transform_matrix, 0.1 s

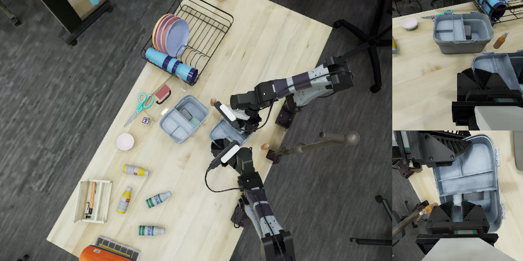R 160 -36 75, -7 47 -88, 85 -43 -29, 20. L 245 76 92, 80 -30 -52, -36 -93 -1, 4. Camera 239 257 1244, 9 -16 -98, -90 -45 -1
right matrix: 0.519 0.852 -0.068 0.160 0.772 -0.432 0.467 -0.036 0.368 -0.294 -0.882 0.075; gripper: 0.020
left matrix: 0.479 -0.360 0.801 0.245 -0.192 -0.933 -0.305 0.076 0.857 -0.008 -0.515 0.092; gripper: 0.004

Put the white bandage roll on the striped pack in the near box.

right matrix: 0.525 0.848 -0.066 0.159 0.743 -0.419 0.523 -0.026 0.416 -0.324 -0.850 0.072; gripper: 0.000
left matrix: 0.478 -0.356 0.803 0.247 -0.195 -0.935 -0.298 0.079 0.857 -0.014 -0.516 0.092; gripper: 0.000
